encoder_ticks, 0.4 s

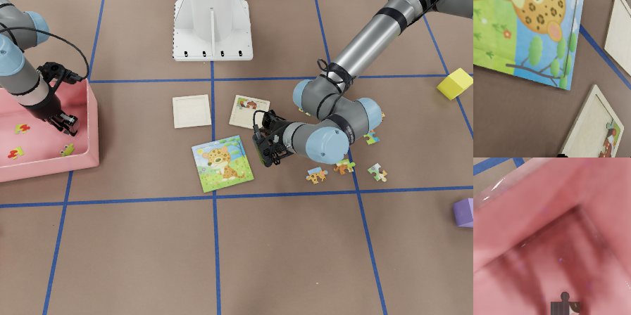R joints 37 -90 103 -65 114 267, 383 -424 21, 0 0 -100, 42 91 0, 40. L joints -39 -130 -64 -114 -157 3, 401 142 18, -57 -30 -76, -68 -35 65, 0. Camera 849 2 815, -41 6 -91, 6 100 4
2470,1029,3217,1308,3350,5083,40,1600,566,1321,753,266,2082,0

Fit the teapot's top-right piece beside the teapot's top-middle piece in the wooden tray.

2463,1029,3211,1316,3346,5089,40,1600,566,1321,753,266,2082,0
